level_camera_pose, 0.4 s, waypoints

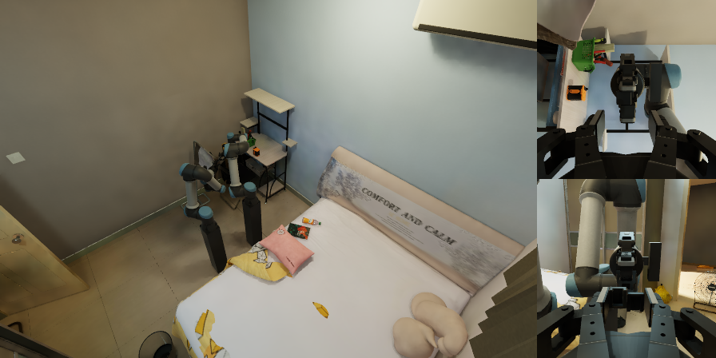R -507 1592 2072, -33 0 -94, -94 0 33, 34. L -531 1593 2001, 34 0 94, 1 -100 0, 45. Camera 2666, -1 67 74, 100 1 0
R373898768467500406406500533034 L367898750534500594501400500045

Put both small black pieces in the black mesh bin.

R373898768467499406406500533000 L372898764534500594501400500045
